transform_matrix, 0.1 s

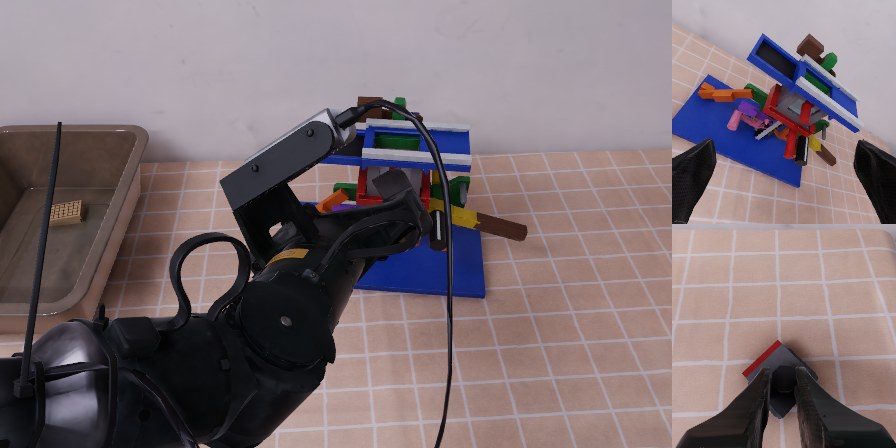R 480 -478 31, 64 1 -77, 1 -100 -1, 16. L 349 14 193, 87 -23 -44, 6 -82 57, 100. Camera 14 18 543, 68 2 -73, -1 -100 -3
right matrix: 0.766 0.013 0.642 0.480 0.005 -1.000 0.014 -0.478 0.643 -0.007 -0.766 0.031; gripper: 0.016
left matrix: 0.492 0.063 0.868 0.349 0.519 -0.822 -0.235 0.014 0.699 0.566 -0.437 0.193; gripper: 0.100

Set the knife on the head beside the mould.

right matrix: 0.768 0.017 0.640 0.480 0.009 -1.000 0.016 -0.477 0.640 -0.006 -0.768 0.044; gripper: 0.005
left matrix: 0.441 0.068 0.895 0.349 0.544 -0.814 -0.206 0.022 0.714 0.578 -0.395 0.182
